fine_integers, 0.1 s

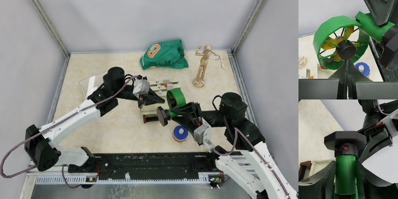R 111 -96 351, 0 99 -12, 51 10 85, 32. L 186 -57 328, -15 -99 -6, -98 15 -15, 0. Camera -165 -23 952, 50 2 -87, 0 -100 -3
11085,-9632,35117,-5601,-20398,-18174,3189,18632,-5682,32806,10593,-14270,11770,0

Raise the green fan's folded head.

11124,-9643,35100,-5605,-20398,-18176,0,19197,-8739,31568,11022,-13745,12052,0
